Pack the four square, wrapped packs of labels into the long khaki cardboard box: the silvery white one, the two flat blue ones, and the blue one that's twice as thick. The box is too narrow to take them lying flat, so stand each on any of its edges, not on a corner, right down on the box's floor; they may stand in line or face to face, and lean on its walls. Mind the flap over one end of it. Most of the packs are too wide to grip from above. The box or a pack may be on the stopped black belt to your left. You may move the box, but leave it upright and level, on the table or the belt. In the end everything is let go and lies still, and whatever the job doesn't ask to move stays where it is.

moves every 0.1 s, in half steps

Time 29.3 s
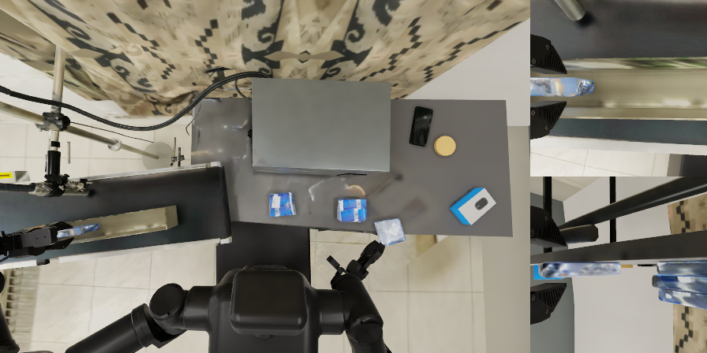C587 R630771192567500574500400501044e583692114 L327720214500600500514500401033e373634156

R528496532502502500493e531506517
R522496524e530504515
R508500515500498500460
R501500506500498500461
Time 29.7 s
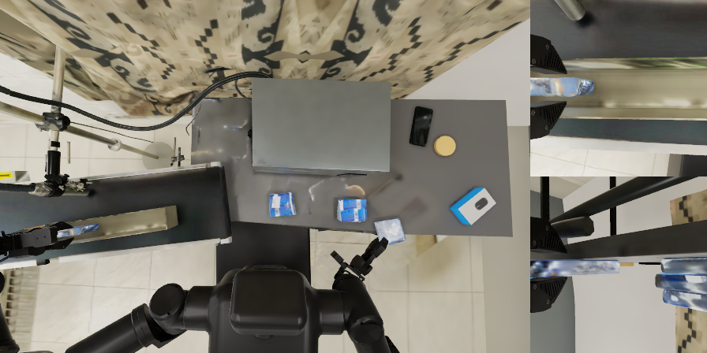C587 R634770196568499574499400500021e587692117 L327720214500600500514500401033e373634156

R500502500500500500472
R500502498498500500486
R500502498498500500486
R500502498500500500486
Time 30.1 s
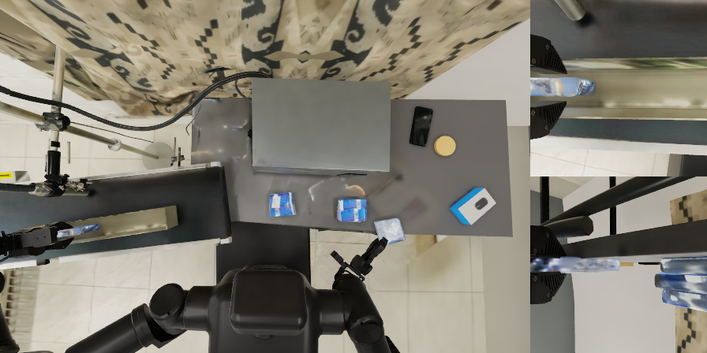C587 R634770196568499574499400500014e587692117 L327720214500600500514500401033e373634156

hold
hold
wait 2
R500486500 L517500502500502498500
R500470500 L534498504501504498500
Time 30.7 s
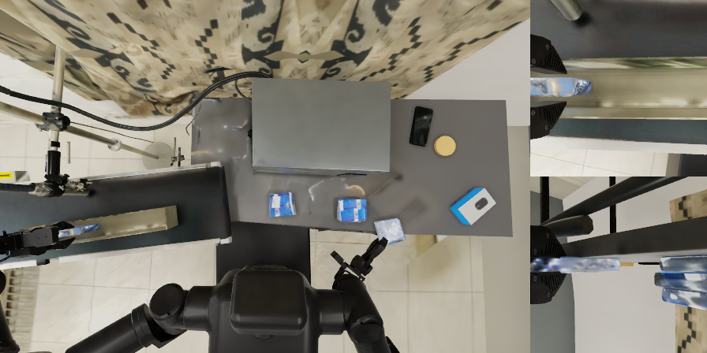C587 R633769196568500573500400500014e588690116 L330720214500600500513499401033e373634155

R493450504504488509490 L571492512502512493500
R485442508506476517490 L603488517505518488500
R461438518506464523490 L626484521508522484500
R437438529508454527490 L637482523512524481500
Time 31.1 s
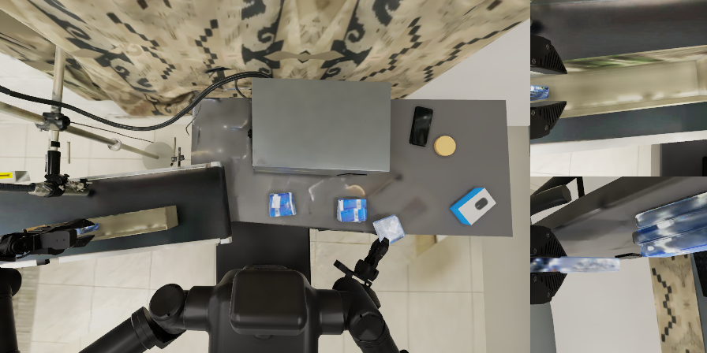C587 R627757200552505586515401496014e596676115 L351717217510599504500504400033e377630149

R417440538508450527490 L639480524515524478500
R405444543506448525490 L641478524517524475500e512510466
R394446546506446525490 L641478522517524475506e507518470
R390450547506444523490 L643480521518524473506
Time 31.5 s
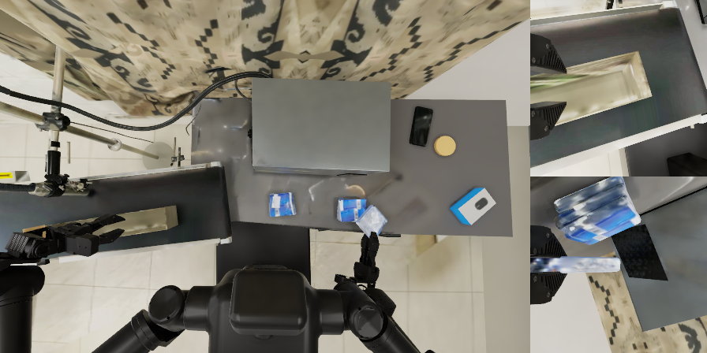C587 R606746209514506599534406501014e610664122 L381713223529595512485517403035e379631143

R384452546505444521490 L641482522520524471506
R380452547503444520490e547476550 L640482520520524471500
R375452546503444520490e541484552 L642484519520524471500
R380450547504446518490 L644486517518522471500
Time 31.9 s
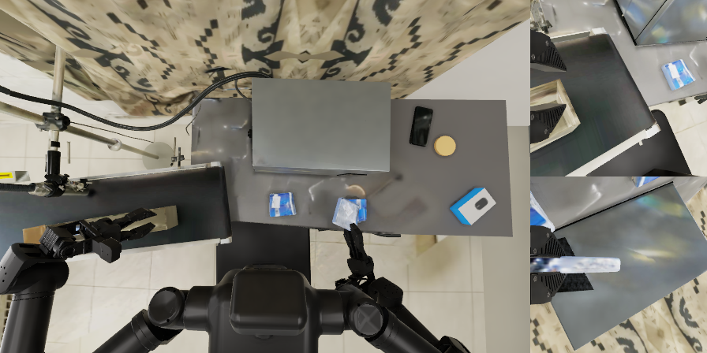C587 R581737218473504596545412516014e620659133 L410709228551584519475536410040e378636142

R377450546504444518490 L643488515518522471500
R375448544504444516490 L643488515520522471500e477548516
R374450542501446514490 L643490513518522473506e472554527
R374446542501446514490 L645490515518522473506
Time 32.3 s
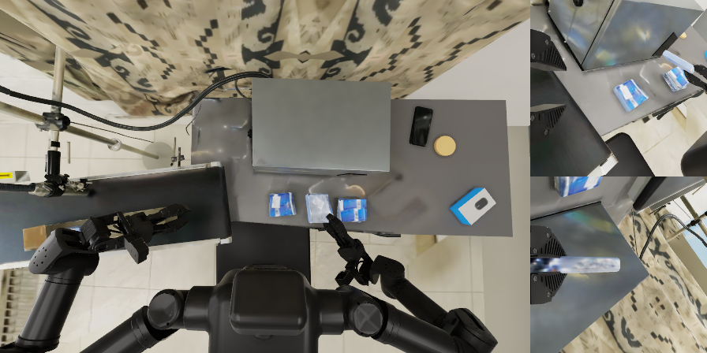C587 R555728227437499578544417534014e628660149 L440707232570569520471553421042e373644148

R384448538500448510490e525518580 L643494513518522473500
R391448536502452508490e520518584 L642496511518522473500
R415452533503462505490 L642498507517522475500
R428458525501468504490 L642500507515522476500
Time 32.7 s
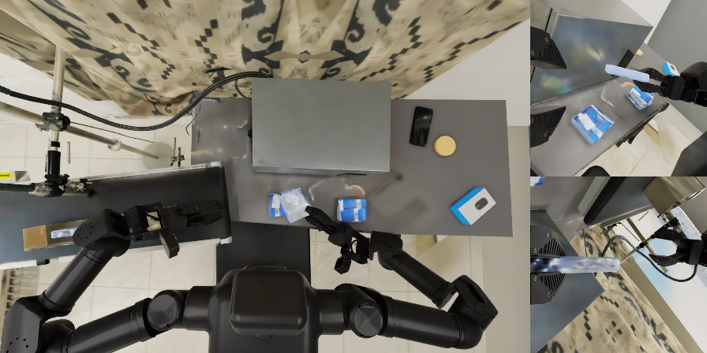C587 R536720233416497555534419548014e632663165 L469706236584551517471569434045e367654166

R453472517500480502490 L641502505515522478500
R469478509502488501490 L639506506514522480500
R484488504500494502490 L618508503511520487500
R494492501 L596510504508516492500
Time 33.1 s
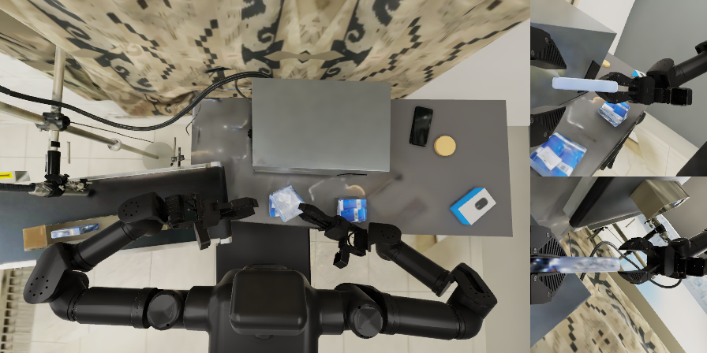C587 R531717235413497548531419550014e633663171 L496707237592539508471579446045e367665191

R498496500 L561508504505512497500
R498496500 L533508502504508501500
R498496500 L514506505
R498496500 L504502501
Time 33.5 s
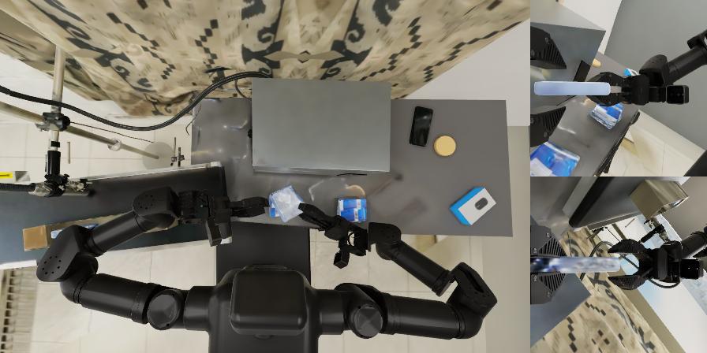C587 R531717235412497548531419550014e633663171 L503708237592539505469580449045e370670200

R498496500
R498496500
R498496500
R498496500
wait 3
L513506501
L527512502
L541518500498502500494
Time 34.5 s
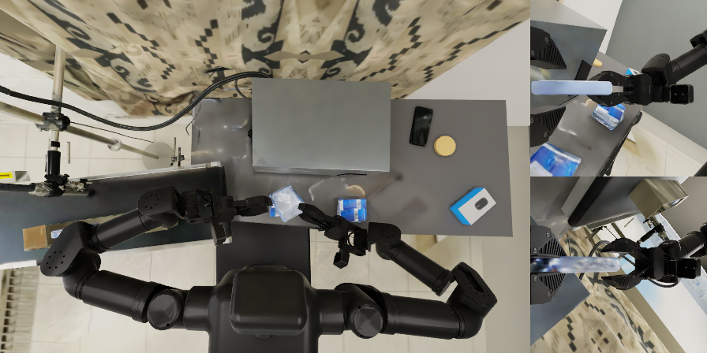C587 R530717235412496548531419550014e633664172 L506710238592539505469580449044e372671204

L549522501498502500494
L542520502500500500494
L532516503
L515508501498500500460
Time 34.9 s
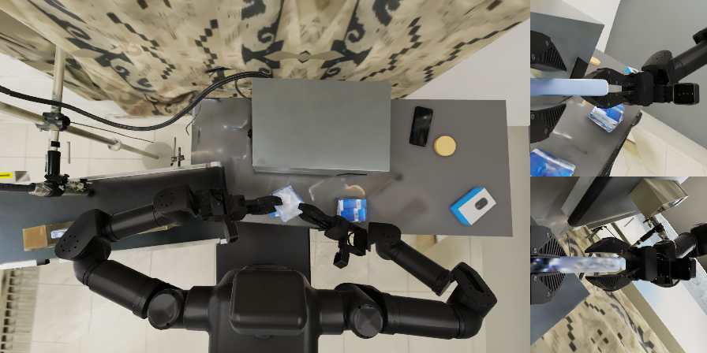C587 R530717235412496548531419550014e633664172 L514713238592539505468580450034e376675211

L504502501498500500460
L500502502498500500471
L500502502500500500486
L500502500500500500486
L500502500500500500486
R500498500500500500530
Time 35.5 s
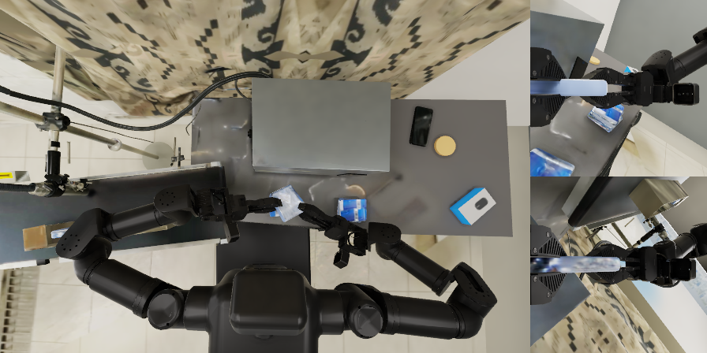C587 R530717235412496548531419550017e633663172 L514713238592539504468580449014e376676211

R500498500500500500529
R500500500500500500525
R502504500500500498510
R515506492
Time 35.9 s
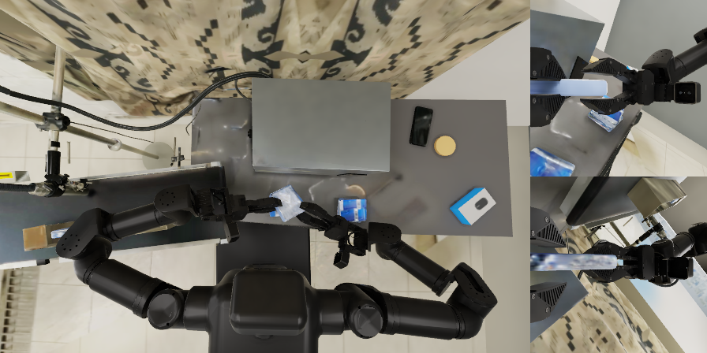C587 R530716235412495548532420550043e633663170 L514714238592539504468580449014e376676211

R526508488
R554512477
R576512463
R602514472 L485496499497498503490
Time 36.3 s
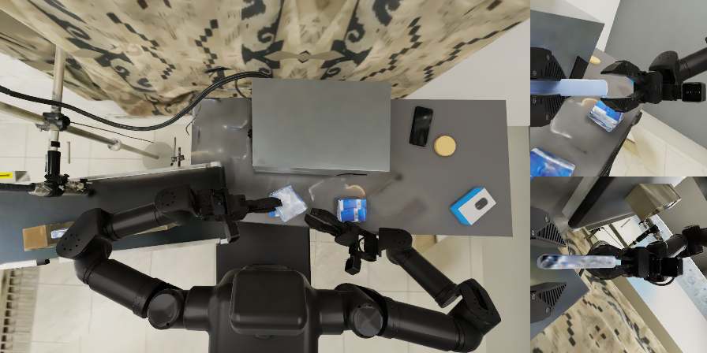C587 R542716229412495547532420550043e632662162 L514714238592540504468579448014e375675210

R617512480 L470494497493498506490
R624512487 L437486496487492513490
R627510488 L412478494482488519490
R609510492 L386468496479482524490
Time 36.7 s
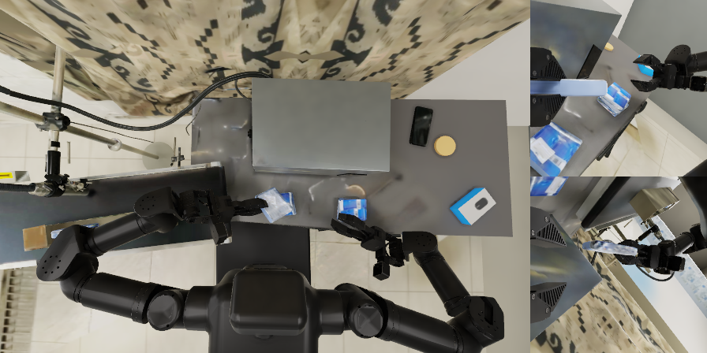C587 R566716225412495547532420551043e631661157 L499711237586551504463568436014e370668198

R589508495 L371464496474478527490
R561506496 L366460499476476528490
R539506499 L366458499477474526490
R518506500 L366460497479474524490
